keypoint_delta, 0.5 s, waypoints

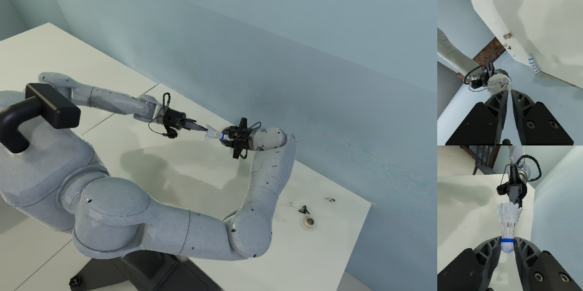R 28 708 580, -68 52 53, 23 -53 82, 22. L -48 701 612, 94 13 -31, 13 72 68, 5. Camera 883, 1 80 60, 100 -1 0

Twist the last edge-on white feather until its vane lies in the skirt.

R500499499505490518495513483 L479491473505501527513502541
